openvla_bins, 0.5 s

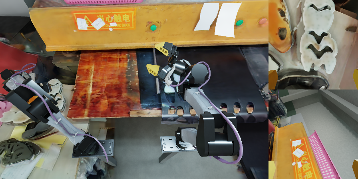R 79 -134 636, -92 -38 -2, 27 -62 -73, 93. L -557 13 898, -12 13 98, 94 -29 15, 93. Camera 970, -2 -51 -86

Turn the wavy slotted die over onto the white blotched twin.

128 128 128 128 128 128 255 128 128 129 128 128 128 255
